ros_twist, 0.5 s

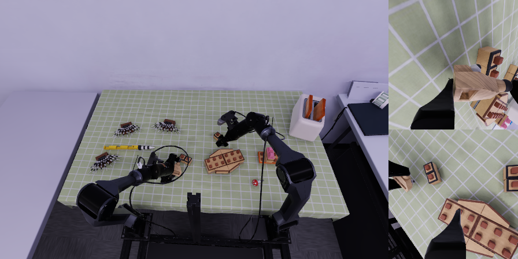R 350 -87 151, 13 46 -88, 69 -68 -25, 81. L 245 144 62, 48 -37 -80, 72 -36 59, 78. Camera -195 18 1016, 57 4 -82, 3 -100 -2

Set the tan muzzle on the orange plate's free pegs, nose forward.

right_twist: {linear: {x: -0.089, y: 0.018, z: 0.102}, angular: {x: 0.44, y: -0.01, z: -0.01}}
right_gripper: {position: 0.081}
left_twist: {linear: {x: 0.046, y: -0.004, z: 0.050}, angular: {x: 0.31, y: -0.50, z: -0.39}}
left_gripper: {position: 0.037}
